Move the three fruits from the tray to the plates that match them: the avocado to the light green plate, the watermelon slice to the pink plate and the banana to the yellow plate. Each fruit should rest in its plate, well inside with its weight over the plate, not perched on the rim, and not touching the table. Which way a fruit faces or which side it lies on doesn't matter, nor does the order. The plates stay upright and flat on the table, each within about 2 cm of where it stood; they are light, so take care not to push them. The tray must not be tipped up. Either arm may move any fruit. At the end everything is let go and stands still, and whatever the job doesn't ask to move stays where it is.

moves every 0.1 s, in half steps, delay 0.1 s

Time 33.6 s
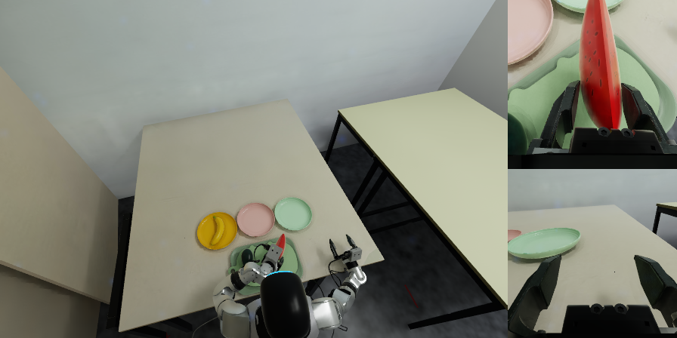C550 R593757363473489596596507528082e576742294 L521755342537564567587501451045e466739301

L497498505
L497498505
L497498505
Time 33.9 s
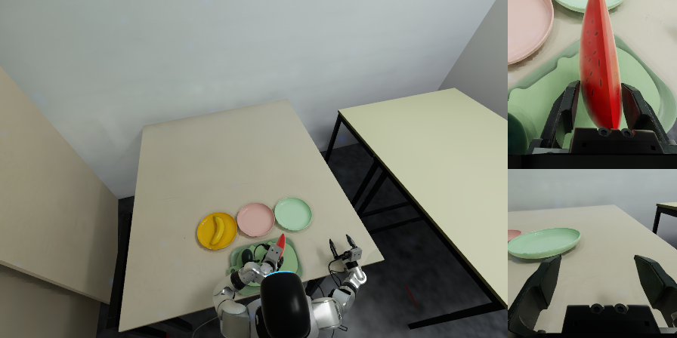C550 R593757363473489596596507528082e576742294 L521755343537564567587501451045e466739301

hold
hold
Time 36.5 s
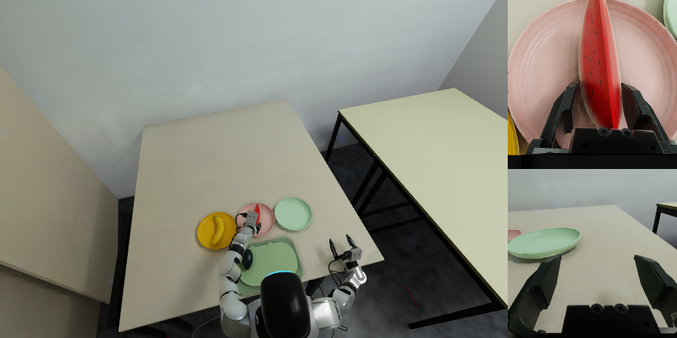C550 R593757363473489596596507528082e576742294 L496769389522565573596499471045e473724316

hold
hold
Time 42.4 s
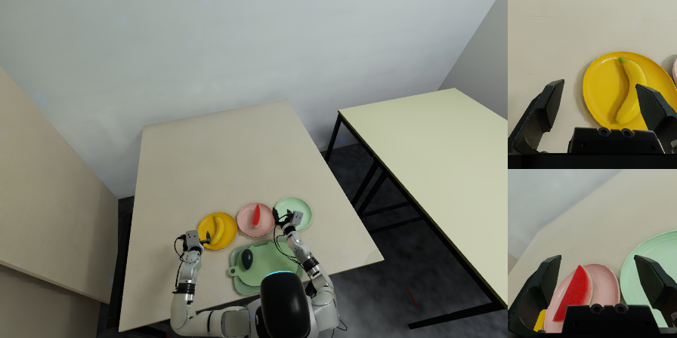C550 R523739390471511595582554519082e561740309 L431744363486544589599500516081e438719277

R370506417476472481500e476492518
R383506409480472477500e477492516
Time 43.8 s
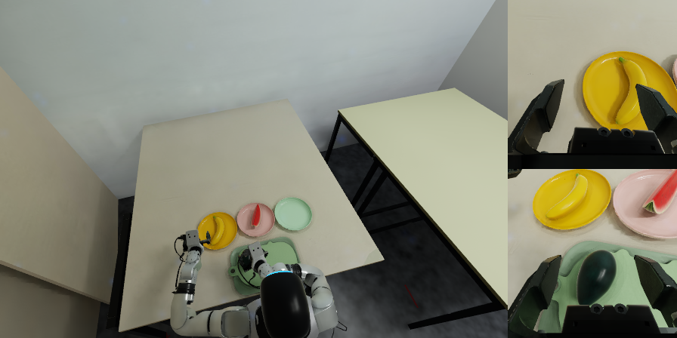C550 R487748343452553570586514549082e553737315 L431744363486544589599500516081e438719277

R495488494e493498503
R493486500
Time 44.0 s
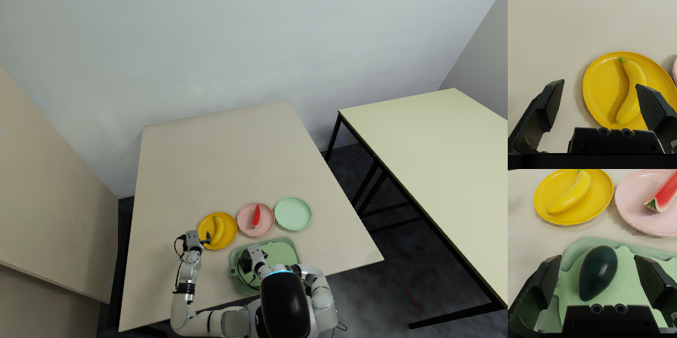C550 R487749341452554569586511550082e553737315 L431744363486544589599500516081e438719277

R493488503
R495486504
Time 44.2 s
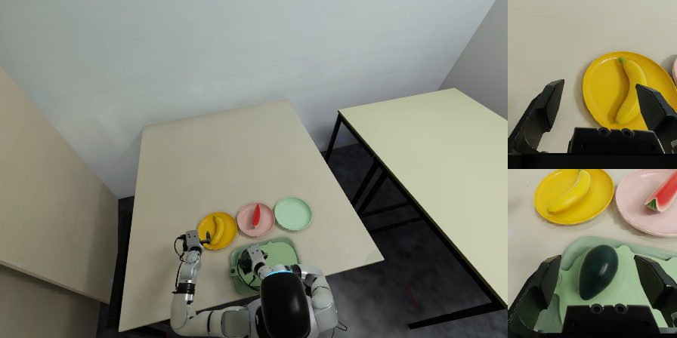C550 R487749341452554569586511550082e552736315 L431744363486544589599500516081e438719277

R495486504
R497490505
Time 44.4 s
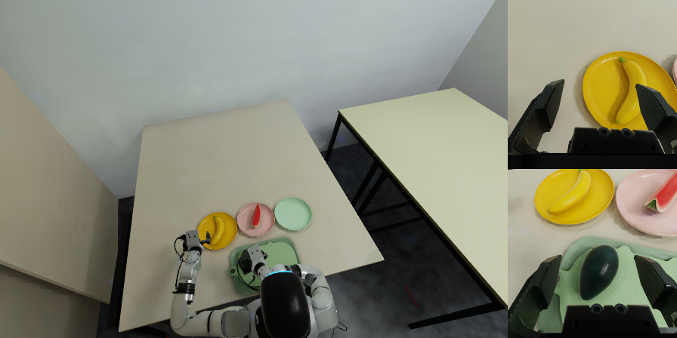C550 R487748341452553570586511550082e552736315 L431744363486544589599500516081e438719277

R498492503
R499496502
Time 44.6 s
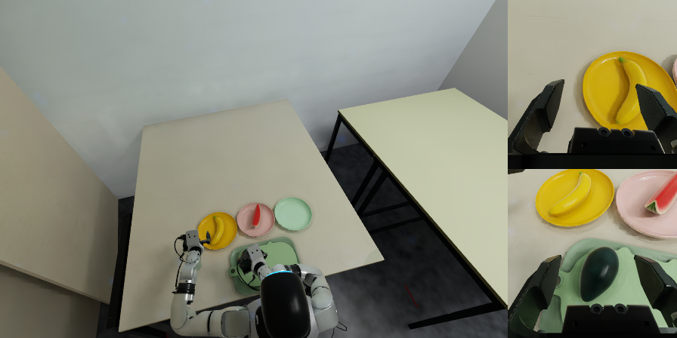C550 R487748341452553570586511550082e552736315 L431744363486544589599500516081e438719277

hold
hold
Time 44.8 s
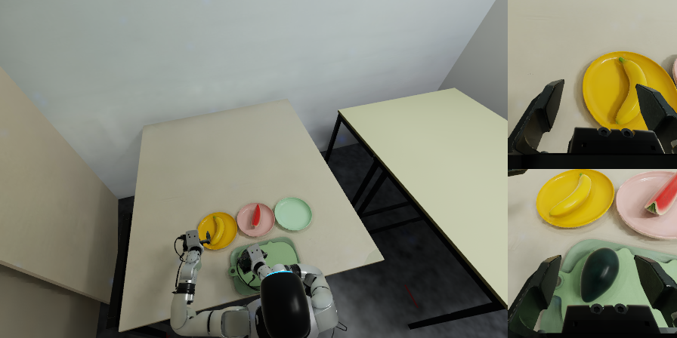C550 R487747341452553570586512550082e552736315 L431744363486544589599500516081e438719277

hold
R498518503493512496500
R496538507484524492500
R497558512481532489500
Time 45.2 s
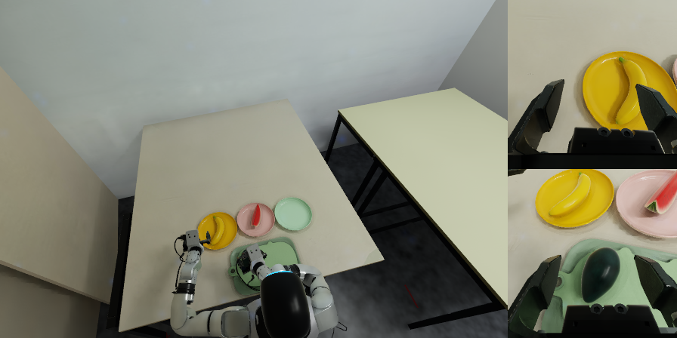C550 R486748341454555570587512547082e550737315 L431744363486544589599500516081e438719277

R503568517482532488500
R504562515490522490500
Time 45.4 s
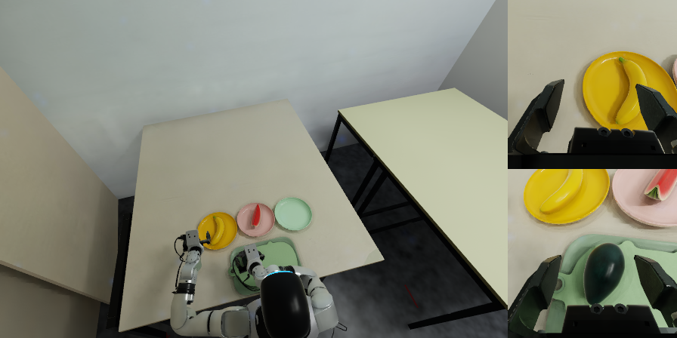C550 R485753342462560570591512538082e546738313 L431744363486544589599500516081e438719277

R503556514495512494500
R500544510498504496500
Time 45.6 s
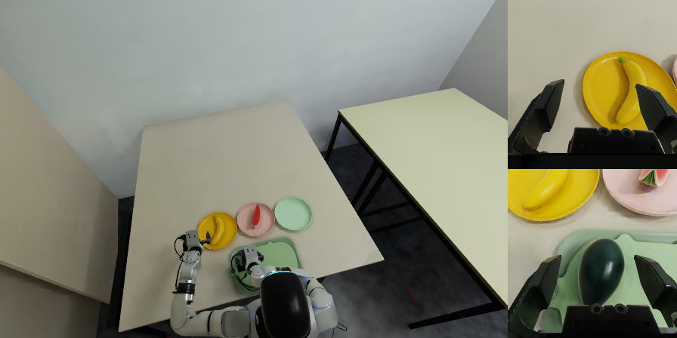C550 R485758344469563571594511532082e544739312 L431744363486544589599500516081e438719277

R497532505
R497518501
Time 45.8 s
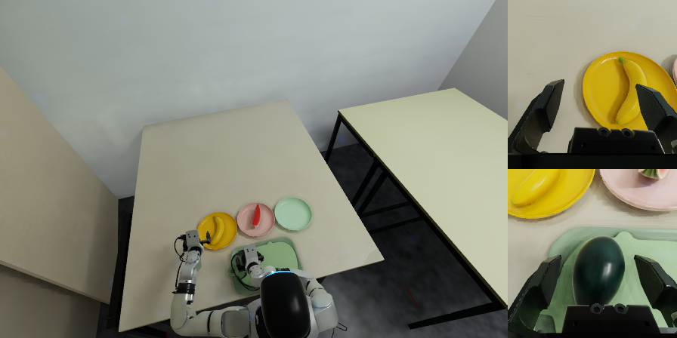C550 R485762345471564571595510531082e544740311 L431744363486544589599500516081e438719277

R498510496
R498506496
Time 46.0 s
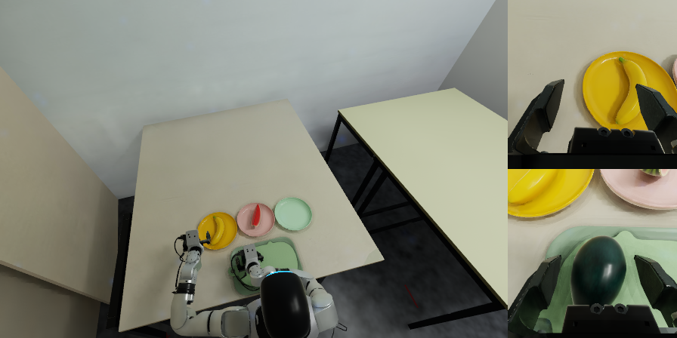C550 R485763345471564571595510530082e544740311 L431744363486544589599500516081e438719277

R498506496
R498506496
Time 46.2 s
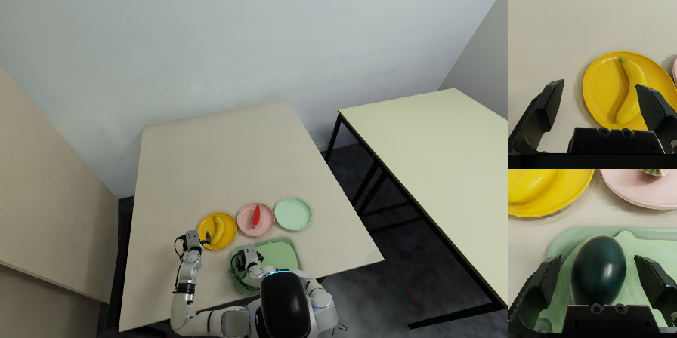C550 R485763345471564571595510530082e544740311 L431744363486544589599500516081e438719277

R501504496
R499502497
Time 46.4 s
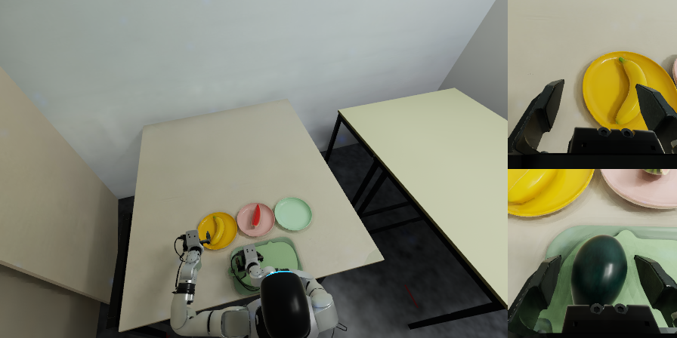C550 R485763345471564571595510531082e544740311 L431744363486544589599500516081e438719277

hold
hold
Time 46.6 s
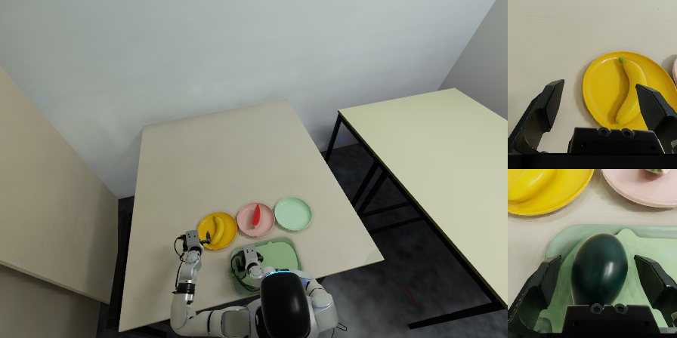C550 R485763345471564571595510531082e544740311 L431744363486544589599500516081e438719277

hold
R500500500500502500460
R500500500500502500460
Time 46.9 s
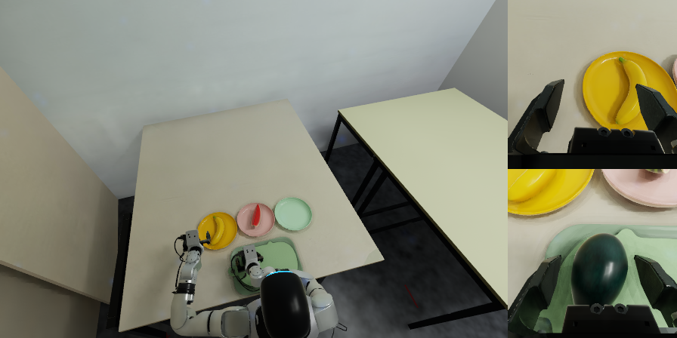C550 R485763345471564571595510531068e544740311 L431744363486544589599500516081e438719277

R500500500500500500460
R502502501500500500460
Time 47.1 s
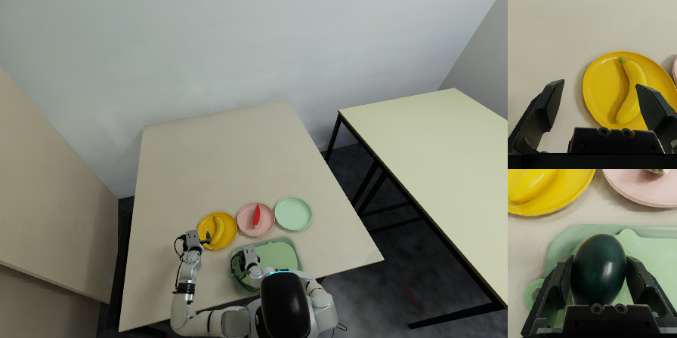C550 R485763345470564571595510531054e544740311 L431744363486544589599500516081e438719277

R502502501500500500460
R502502501500500500460
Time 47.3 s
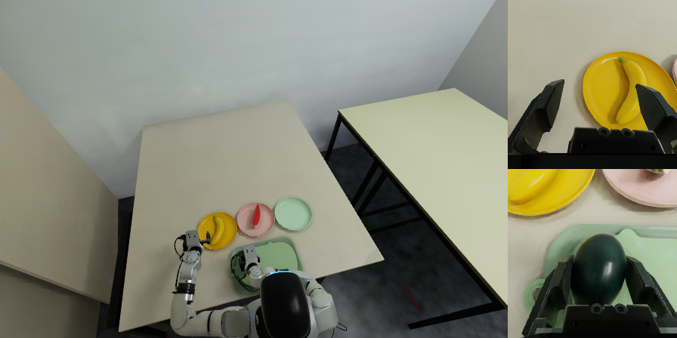C550 R485763345470564571595510531053e544740311 L431744363486544589599500516081e438719277

hold
R502488501
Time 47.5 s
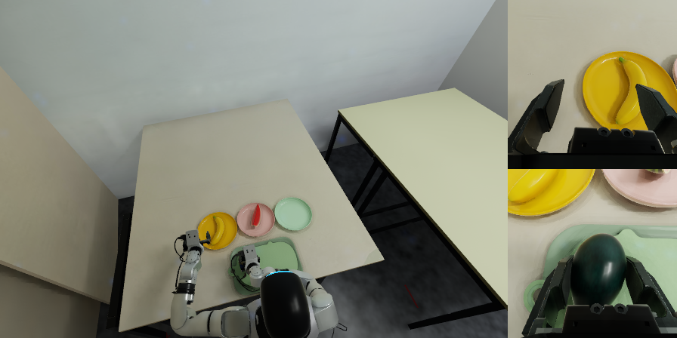C550 R485763345470564571595510531053e544740311 L431744363486544589599500516081e438719277

R504476501
R509454508
R513440513
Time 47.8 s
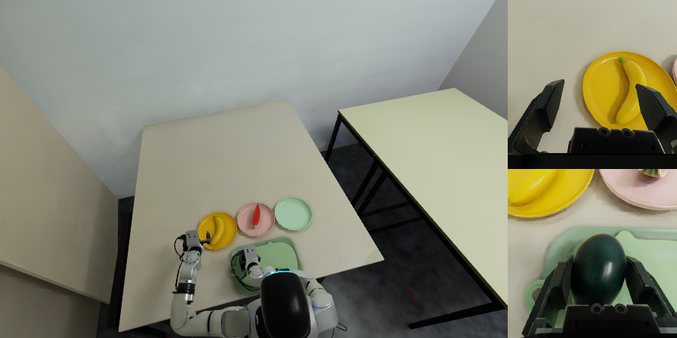C550 R486761345471564571595509530053e544739311 L431744363486544589599500516081e438719277

R518442520
R521450522
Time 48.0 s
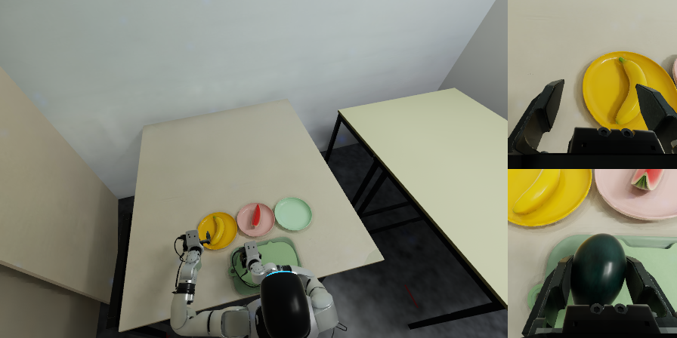C550 R487756347471564571595509530053e545737314 L431744363486544589599500516081e438719277

R513468513
R502482504
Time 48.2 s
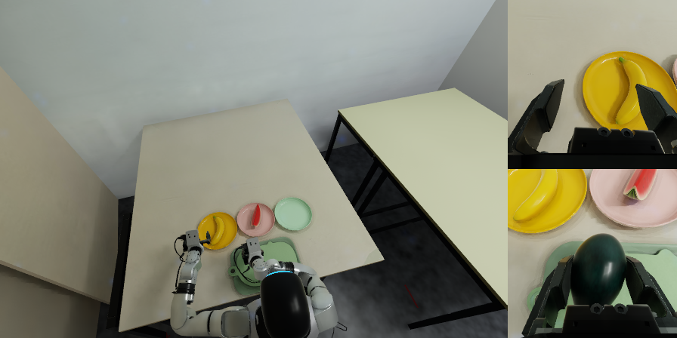C550 R489753349471564571595509530053e546736315 L431744363486544589599500516081e438719277

R498492499
R497492501
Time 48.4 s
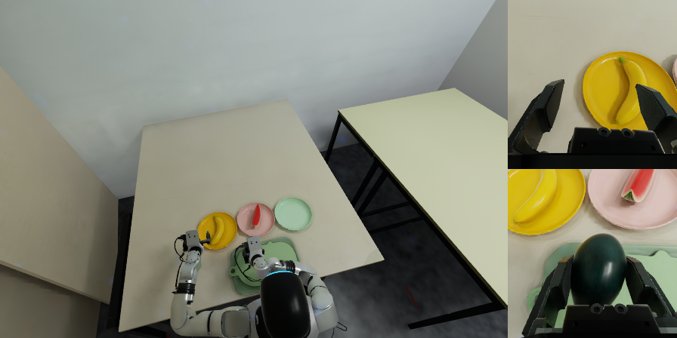C550 R490752349471564571595510530053e547735316 L431744363486544589599500516081e438719277

R497492501
R499494502
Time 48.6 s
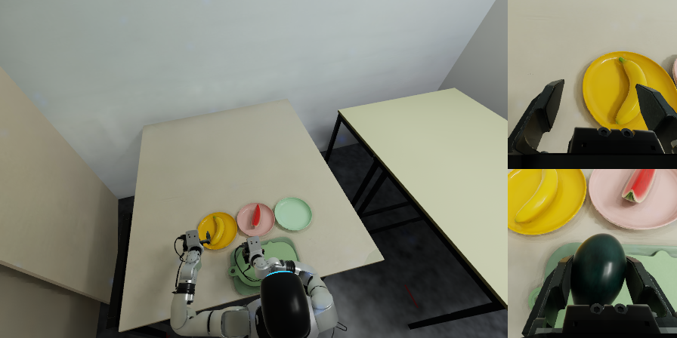C550 R490751349470564571595510530053e547735316 L431744363486544589599500516081e438719277

hold
hold
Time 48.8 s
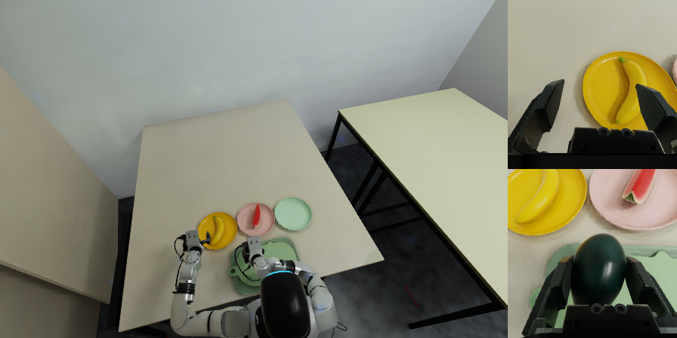C550 R490751349470564571595510531053e547735316 L431744363486544589599500516081e438719277

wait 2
R526502522503506499490
R551504546507510500490
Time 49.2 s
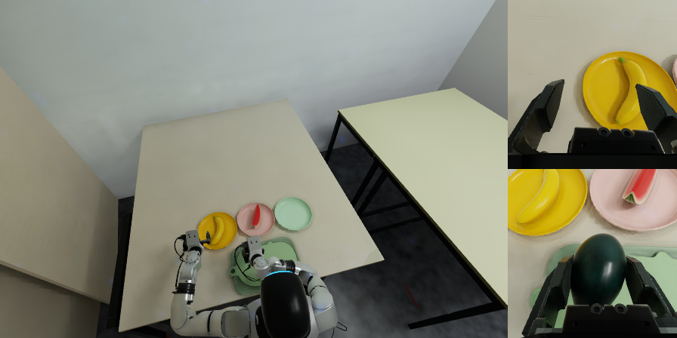C550 R490751349470564571595510531053e548735316 L431744363486544589599500516081e438719277

R580506571510514500490
R591506583512516501490
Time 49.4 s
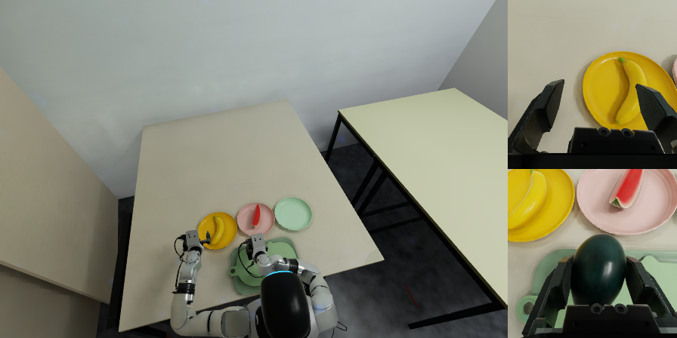C550 R497752356474562574596509526053e553734317 L431744363486544589599500516081e438719277

R600506592514518500490
R600506595513518502490
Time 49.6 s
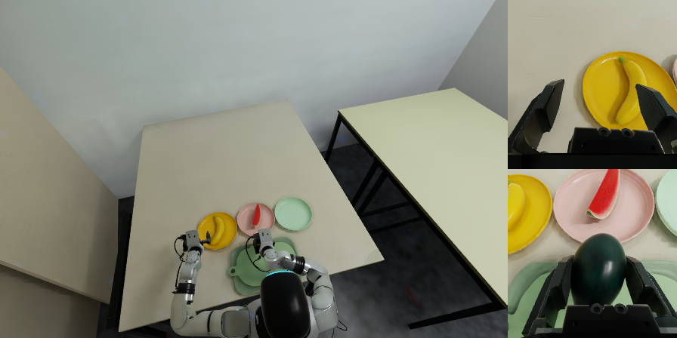C550 R504752362477560577597508523053e558733317 L431744363486544589599500516081e438719277

R603502597513518502490
R605500598513518502490
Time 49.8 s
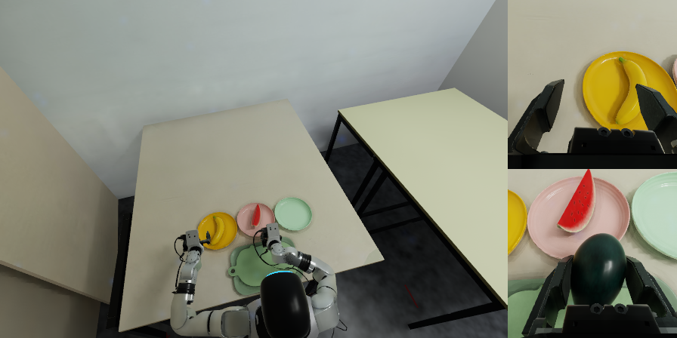C550 R513753370481557580598507518053e563732316 L431744363486544589599500516081e438719277

R608498597513518502490
R610494599513518502490
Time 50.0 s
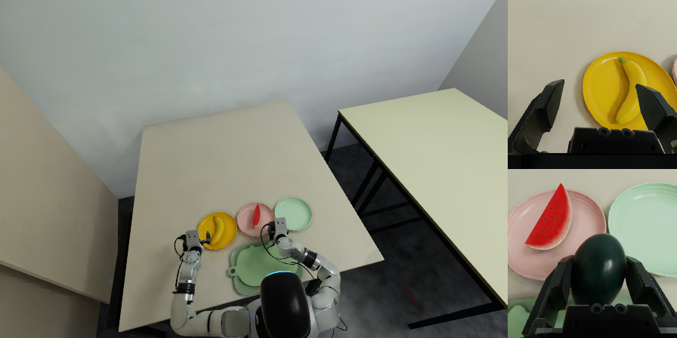C550 R522754378485555582599506514053e567730316 L431744363486544589599500516081e438719277

R608494600514520500490
R607500599516522498490
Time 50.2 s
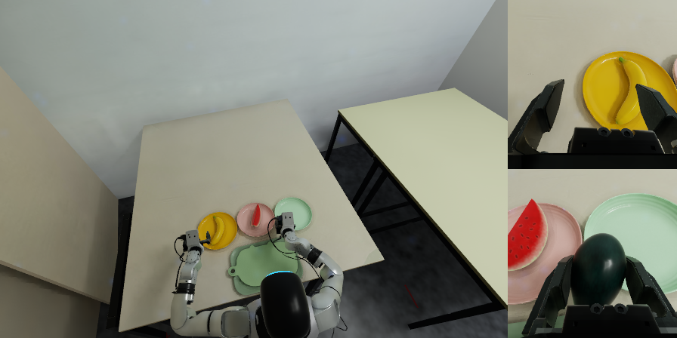C550 R531754386489552585599507509053e569728316 L431744363486544589599500516081e438719277

R587520578511516498490
R565538561507510497490
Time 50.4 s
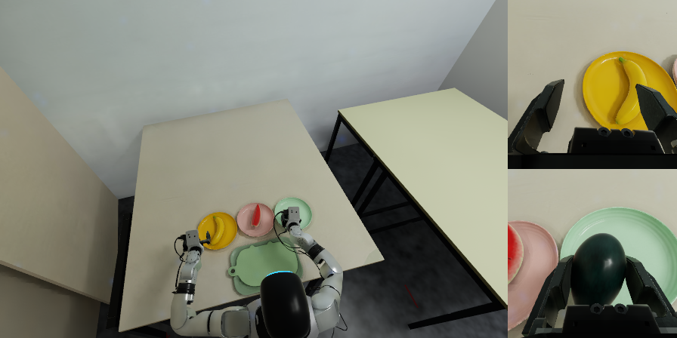C550 R539755394493549587600507504053e568727318 L431744363486544589599500516081e438719277

R540540537504504498490
R529536525503504495490
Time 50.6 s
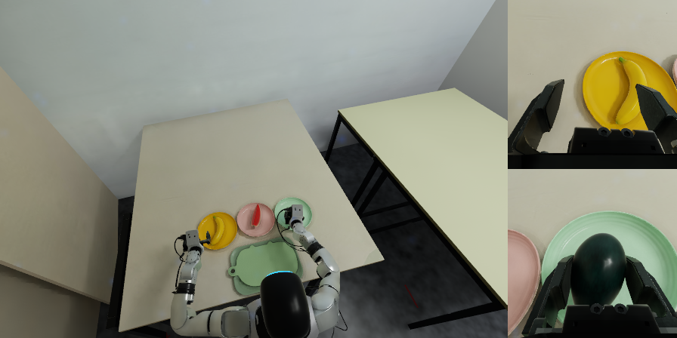C550 R542759399494548587600508502053e565727319 L431744363486544589599500516081e438719277

R520524516503502495490
R514518512
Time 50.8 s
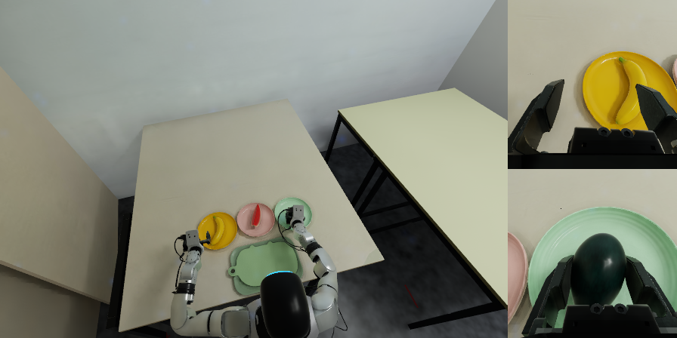C550 R544762400495548587600508501053e563727320 L431744363486544589599500516081e438719277

R513506509
R510498507
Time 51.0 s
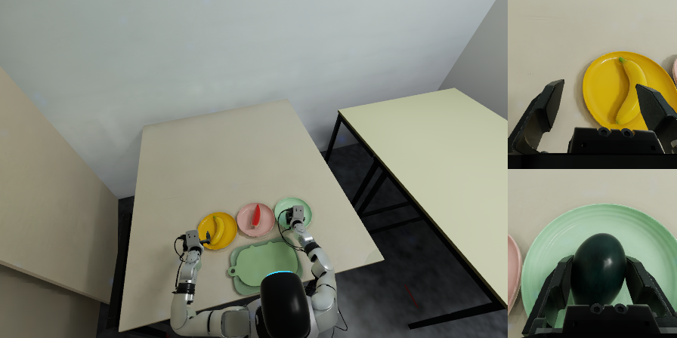C550 R544764401495548587600507501053e561728320 L431744363486544589599500516081e438719277

R508494506
R505494503
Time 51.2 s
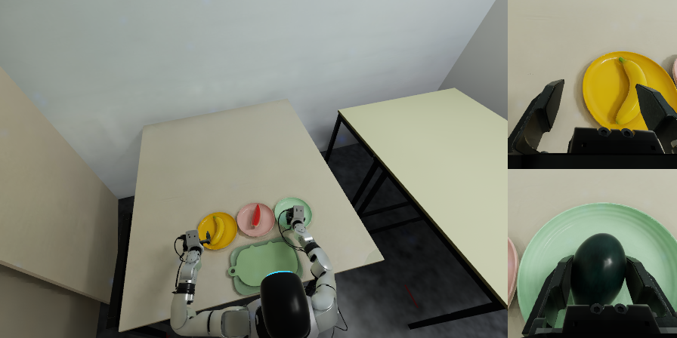C550 R545764401496548587600507501053e561728320 L431744363486544589599500516081e438719277

R505494503
R505496503
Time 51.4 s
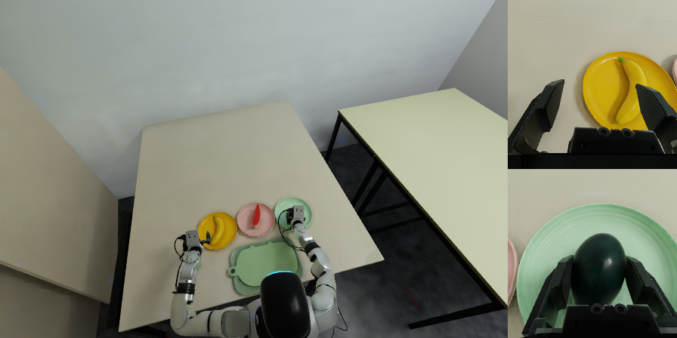C550 R545764401496548588600507501053e561728320 L431744363486544589599500516081e438719277

R503496502
R503498502
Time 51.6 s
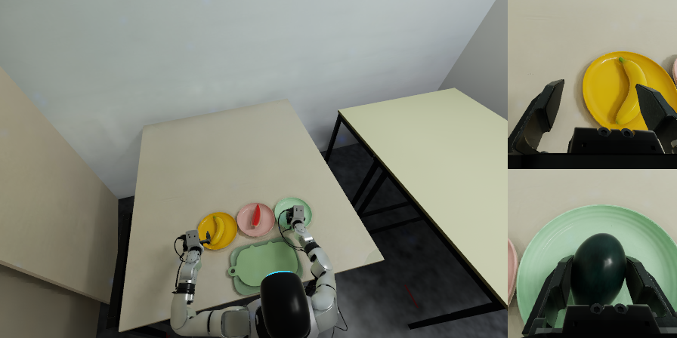C550 R545764401496547588600506501053e561727320 L431744363486544589599500516081e438719277

hold
hold
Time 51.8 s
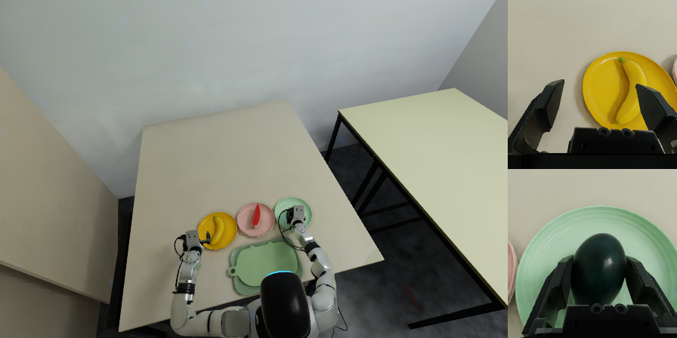C550 R545764401496547588600506501053e561727320 L431744363486544589599500516081e438719277

hold
hold
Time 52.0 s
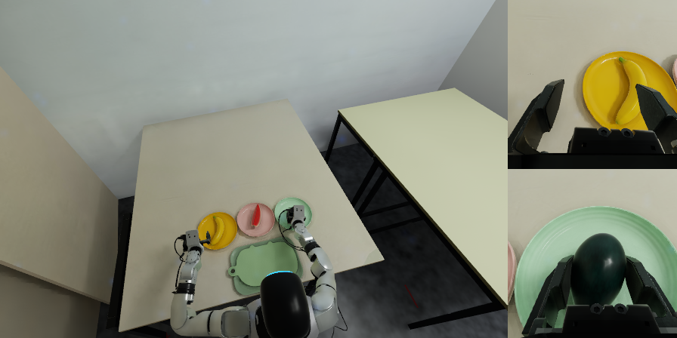C550 R546764401496547588600505501053e560727320 L431744363486544589599500516081e438719277

R500500500500500500530
R500498500500500500530
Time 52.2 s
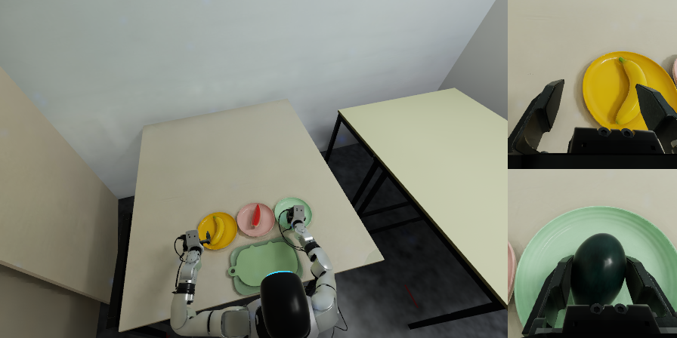C550 R546764401496547588600505501055e560727320 L431744363486544589599500516081e438719277

R500498500500500500523
R500498500500500500506
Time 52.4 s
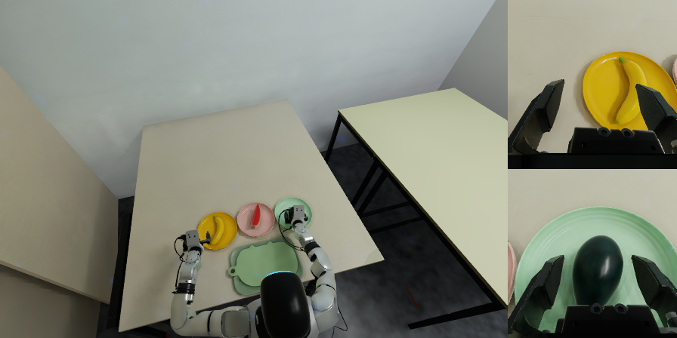C550 R545763401496547588600506501078e560727320 L431744363486544589599500516081e438719277

R501476488
R501454477
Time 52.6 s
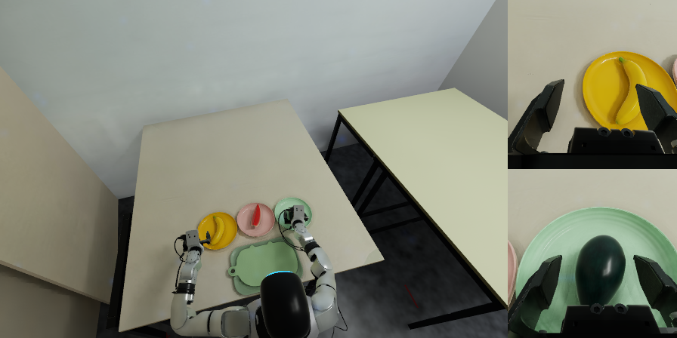C550 R546763401497546588600505501080e562727320 L431744363486544589599500516081e438719277

R496434456
R487430441497498505500
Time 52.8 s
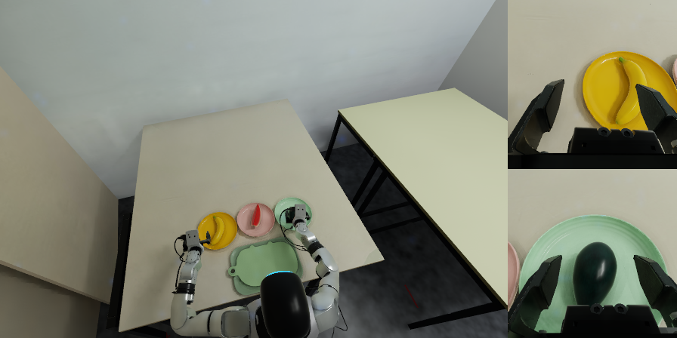C550 R547758400498546589600503501081e566726319 L431744363486544589599500516081e438719277

R486436439498496506500
R485448444498496506500
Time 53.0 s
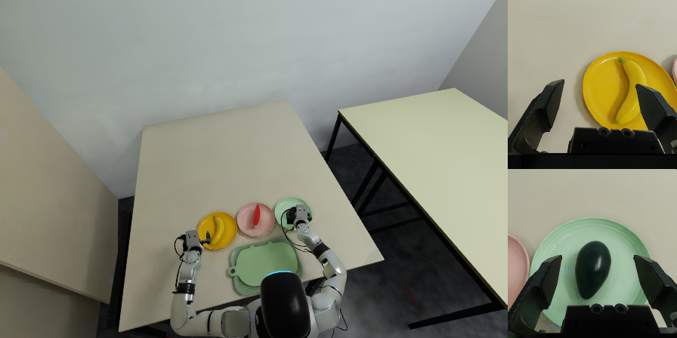C550 R547751395498546589600503501081e572725316 L431744363486544589599500516081e438719277

R489470466498498506500
R494488484
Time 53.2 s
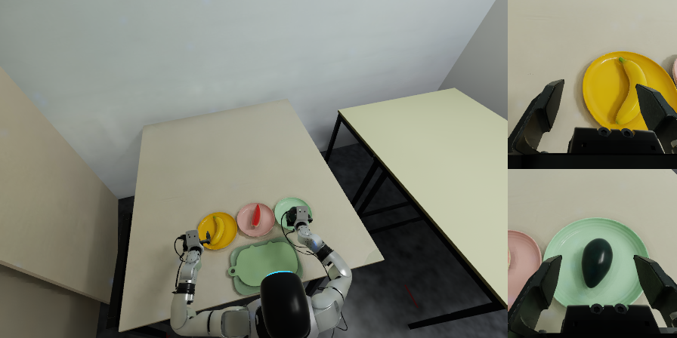C550 R546747390496546589600504502081e576724314 L431744363486544589599500516081e438719277

R501500496
R504502498
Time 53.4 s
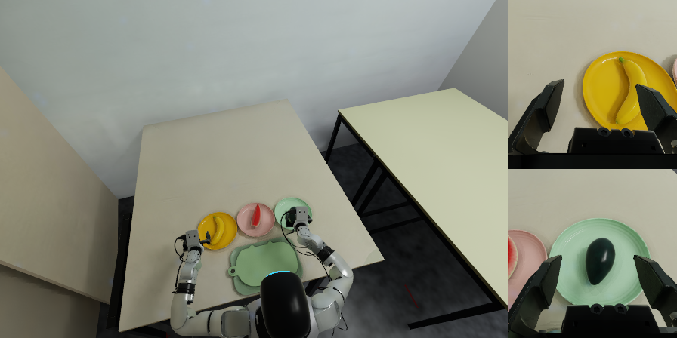C550 R545746389495546589600505503081e576724314 L431744363486544589599500516081e438719277

R504502498
R506502499
